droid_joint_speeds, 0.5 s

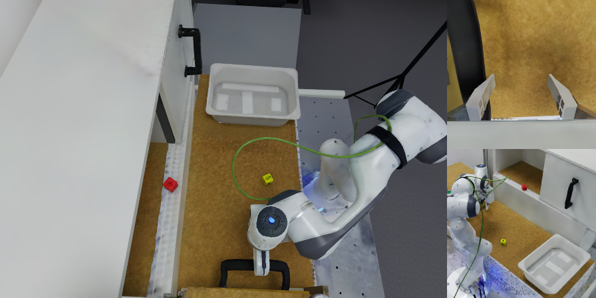R joints 20 -23 18 -138 6 115 79, 328 267 151, 0 -1 -100, 2 -100 1, 79. Camera 452 422 1139, 0 -45 -89, -100 -3 2

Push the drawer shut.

[0.03, 0.00, -0.03, 0.00, -0.01, 0.00, 0.02, 0.00]
